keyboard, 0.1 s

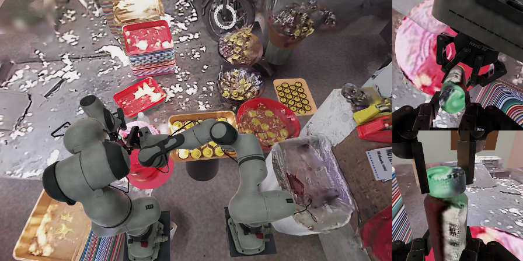R -446 1178 605, -90 39 19, 19 -4 98, 46. L -443 1088 601, 5 100 4, 30 3 -95, 39. Camera 1715, 0 86 51, 100 0 0

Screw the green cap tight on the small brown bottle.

R> x39 L> f1 e4 x38
